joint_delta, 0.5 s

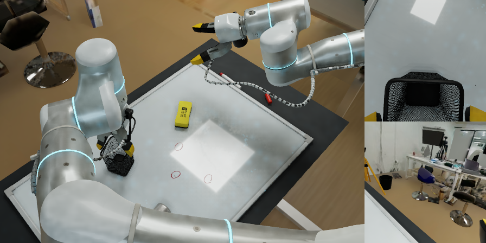R joints -83 68 -25 108 -7 96 -15, 942 -261 237, 75 56 -35, 64 -75 15, 134. L joints 101 39 14 72 74 20 -51, 874 163 99, 0 -1 -100, -93 -37 0, 82. Camera 322 443 1018, 42 -44 -79, -73 -68 0

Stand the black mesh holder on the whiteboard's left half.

L515512470510500480499459
